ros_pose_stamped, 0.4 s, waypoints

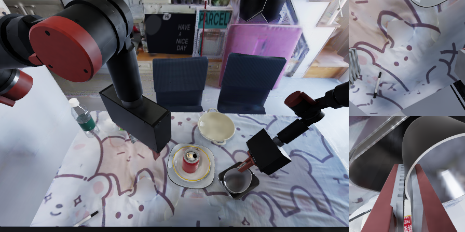R 378 -259 61, -22 57 -79, -96 3 29, 4. L 327 74 306, 1 -1 -100, -60 -80 0, 70. Base. Head 0 49. Camera 108 0 671, 66 0 -75, 0 -100 0
right_pose: {position: {x: 0.3778, y: -0.2592, z: 0.0607}, orientation: {x: -0.626, y: 0.709, z: 0.304, w: 0.112}}
right_gripper: {position: 0.0037}
left_pose: {position: {x: 0.3265, y: 0.0736, z: 0.3062}, orientation: {x: 0.949, y: -0.317, z: 0.007, w: 0.002}}
left_gripper: {position: 0.0700}
base: {forward: 0.0000, left: 0.0000, turn_left: 0.000}
head: {pan: 0.000, tilt: 0.849}

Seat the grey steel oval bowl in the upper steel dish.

right_pose: {position: {x: 0.3796, y: -0.2584, z: 0.0539}, orientation: {x: -0.626, y: 0.709, z: 0.304, w: 0.114}}
right_gripper: {position: 0.0000}
left_pose: {position: {x: 0.3265, y: 0.0736, z: 0.3063}, orientation: {x: 0.948, y: -0.317, z: 0.007, w: 0.002}}
